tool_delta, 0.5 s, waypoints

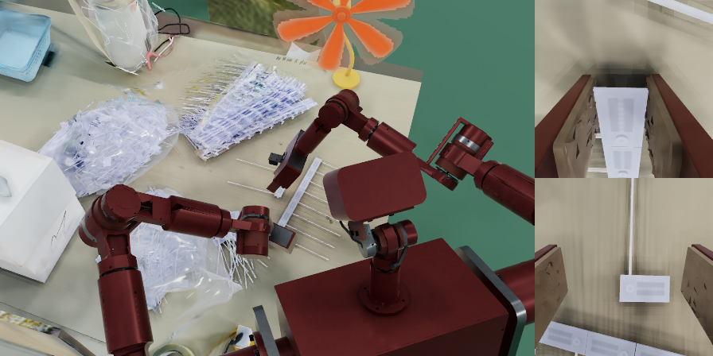R 22 1091 706, -44 90 -4, 30 19 93, 52. L 12 1145 552, 13 96 24, -89 0 46, 19. Camera 1161, 0 84 55, 100 0 0

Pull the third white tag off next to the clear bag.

R394637445473475513499 L500500500500500500492
